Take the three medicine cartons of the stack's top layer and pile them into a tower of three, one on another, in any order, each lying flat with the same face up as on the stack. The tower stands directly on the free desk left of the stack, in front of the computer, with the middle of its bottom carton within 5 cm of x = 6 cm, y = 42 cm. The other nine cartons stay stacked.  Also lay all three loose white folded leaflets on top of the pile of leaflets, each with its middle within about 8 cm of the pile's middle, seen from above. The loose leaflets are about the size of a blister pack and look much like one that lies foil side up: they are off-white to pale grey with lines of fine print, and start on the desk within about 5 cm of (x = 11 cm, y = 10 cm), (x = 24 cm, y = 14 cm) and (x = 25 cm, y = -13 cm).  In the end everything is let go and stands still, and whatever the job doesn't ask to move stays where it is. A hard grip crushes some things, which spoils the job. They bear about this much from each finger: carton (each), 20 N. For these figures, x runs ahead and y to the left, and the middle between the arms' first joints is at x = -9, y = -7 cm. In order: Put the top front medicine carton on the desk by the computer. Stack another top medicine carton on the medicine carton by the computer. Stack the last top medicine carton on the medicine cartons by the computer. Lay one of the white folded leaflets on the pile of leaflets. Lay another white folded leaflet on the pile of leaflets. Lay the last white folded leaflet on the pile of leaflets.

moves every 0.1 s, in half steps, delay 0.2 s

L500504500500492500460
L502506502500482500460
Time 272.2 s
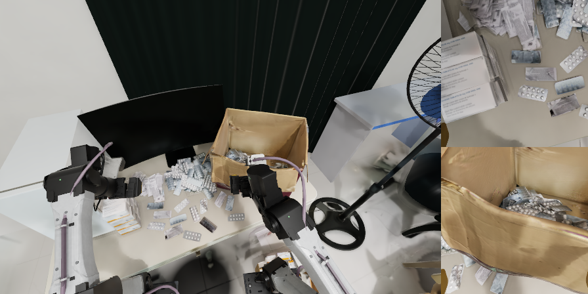C547 R523640345488551585599502512094 L413645335495590544600501509083

L499514504498460500481
L501518506500442500500
L498528508500420500500
L494532507502404500500
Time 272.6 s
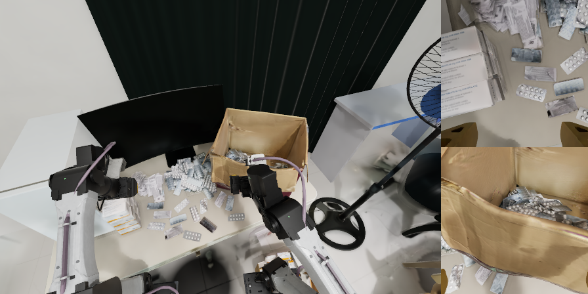C547 R523640345488551585599502512094 L414648336490591541598501521054

L488540508503394503500
L483550513505388503500
L481562514508386508500
L480570516514386513500
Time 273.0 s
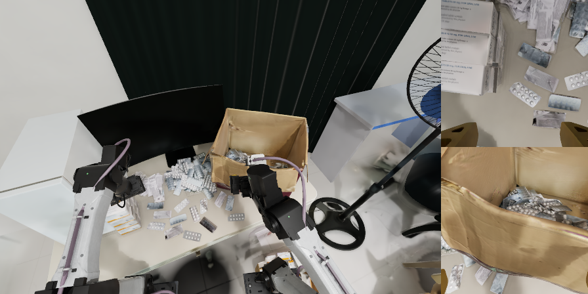C547 R523640345488551585599502512094 L416657337472592527576503565054

L479568514515386518500
L477562513516388520500
L474550507516392522500
L475542501515398524500
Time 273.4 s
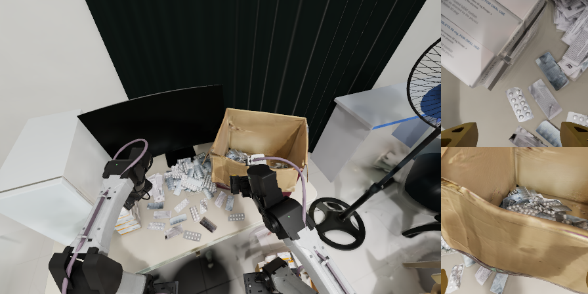C547 R523640345488551585599502512094 L415668339458590511538506592054

L477524501515410524500
L481510510518420522500
L479500514520434521500
L475500511519444518500
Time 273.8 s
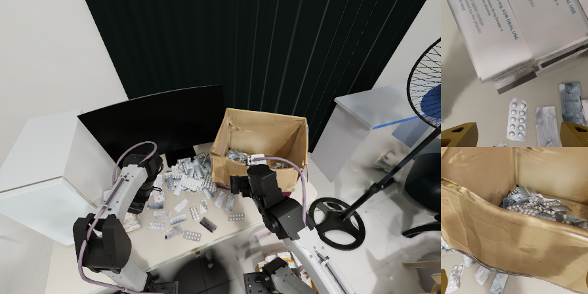C547 R523640345488551585599502512094 L412677337449585485488510599054

L472498506515462514500
L467496503514476511500
L474492505510488508500
L482492506507494508500
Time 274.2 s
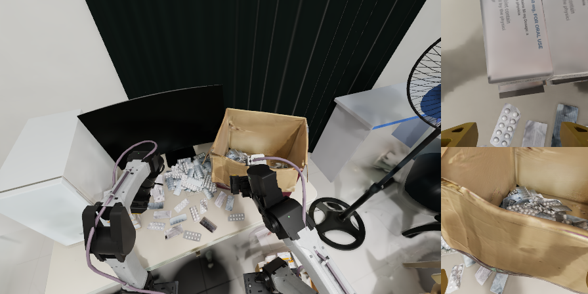C547 R523640345488551585599502512094 L410678337449583479469505595054

L487492503505496507500
L487492503505498507500
L487492503505498507500
L489492504505498507500
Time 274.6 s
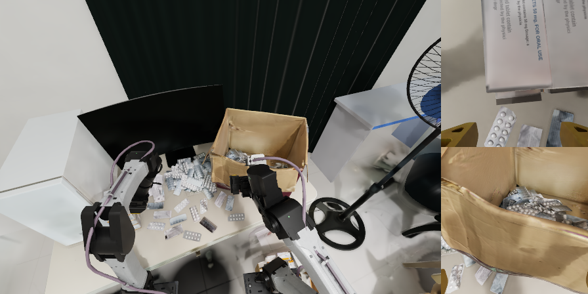C547 R523640345488551585599502512094 L410678337449583479468504595054

L489492502503498505500
L493494503
L495494503
L500496502
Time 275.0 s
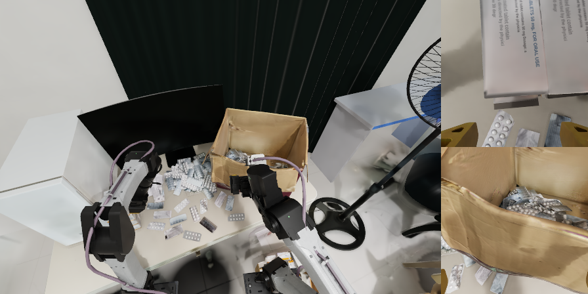C547 R523640345488551585599502512094 L408678337447582479467503594054

L502496502
L502496502
L502496502
L502496502
L502496502
L502496502
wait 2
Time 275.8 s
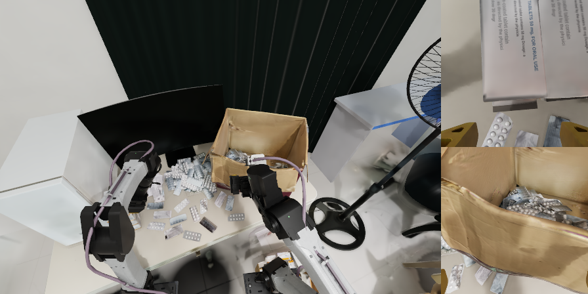C547 R523640345488551585599502512094 L408678337447582480467502594054

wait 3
L498508498500498500500
L495516495500494500500
L488526491500492500500
L481536484498488500500
L478538477494492499500
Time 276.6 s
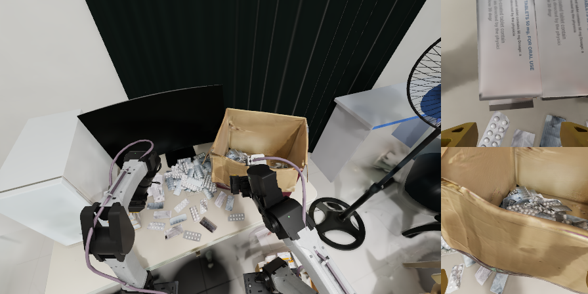C547 R523640345488551585599502512094 L407678338447583481466499594054

L477532474494494499500
L482524478494498499500
L486516479494500499500
L494512482492502498500
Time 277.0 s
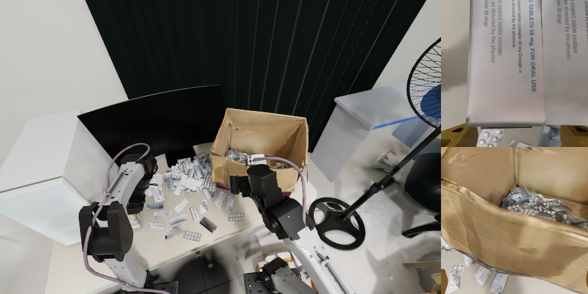C547 R523640345488551585599502512094 L403682337448583479461498592054

L495512485492504498500
L497512485492504498500
L497512485492504500500
L499512485492502500500
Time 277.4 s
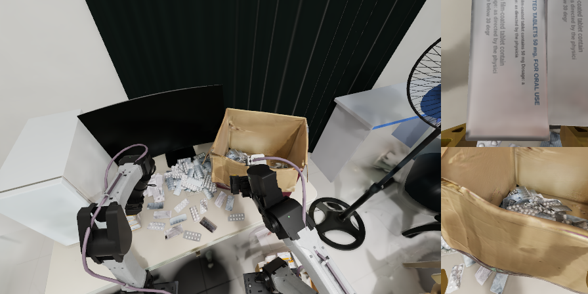C547 R523640345488551585599502512094 L403682336448583479461499592054

L499512485492502500500
L498508489494502499500
L497504493
L499502496
